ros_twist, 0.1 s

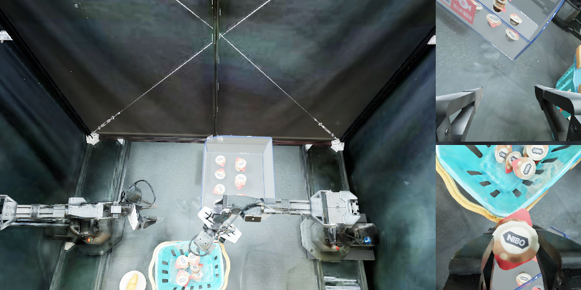R -48 -15 196, -28 17 -95, 59 81 -3, 31. L 49 215 115, 15 -83 -53, -79 -43 44, 62. Camera -221 -13 1238, 46 0 -89, 3 -100 1

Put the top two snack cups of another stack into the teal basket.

right_twist: {linear: {x: -0.213, y: 0.120, z: -0.094}, angular: {x: -0.02, y: -0.01, z: -0.04}}
right_gripper: {position: 0.024}
left_twist: {linear: {x: 0.000, y: 0.000, z: 0.000}, angular: {x: 0.00, y: 0.00, z: 0.00}}
left_gripper: {position: 0.062}
